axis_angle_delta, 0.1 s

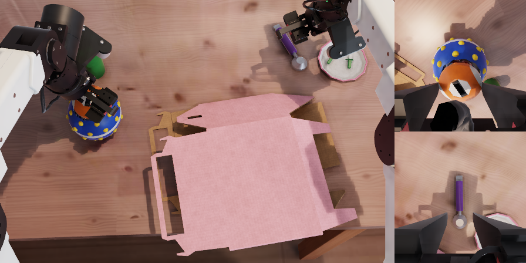R 544 -209 96, 32 12 -94, 37 -93 0, 39. L 393 211 115, 18 -10 -98, 62 78 3, 64. Camera -2 29 885, 39 -2 -92, -4 -100 0

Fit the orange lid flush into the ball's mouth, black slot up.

right position: 0.0 0.0 0.0; gripper: 4.0
left position: -0.1 0.1 -0.3; rotation: 0.04 1.00 0.08 5.8; gripper: 5.3
